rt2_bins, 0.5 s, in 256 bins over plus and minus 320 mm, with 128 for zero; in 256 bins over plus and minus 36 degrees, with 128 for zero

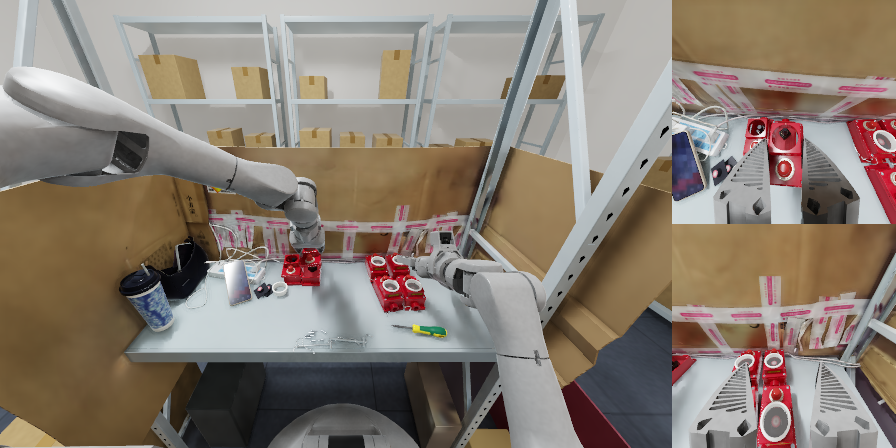R 500 -249 146, 87 0 -50, 0 -100 0, 119. L 542 115 146, 57 4 -82, 6 -100 -1, 61. Base. Camera -117 26 618, 88 0 -48, 0 -100 0

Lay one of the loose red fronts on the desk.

0 128 128 128 128 128 128 3 108 126 105 128 129 120 170 128 128 128
